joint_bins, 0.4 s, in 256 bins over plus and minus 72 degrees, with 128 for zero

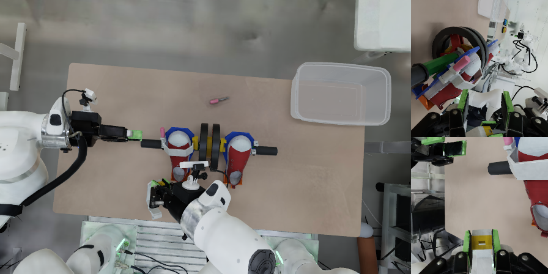R joints 67 -9 -9 -134 30 166 33, 335 130 234, 22 66 -72, 10 -75 -65, 27. L joints -42 -14 44 -137 -68 108 30, 465 205 227, 3 -96 -28, 12 -27 95, 42. Camera 448 11 819, 5 0 -100, 8 -100 0

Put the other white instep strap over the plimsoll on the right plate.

151 123 103 132 185 129 54 0 125 129 133 133 129 112 151 128
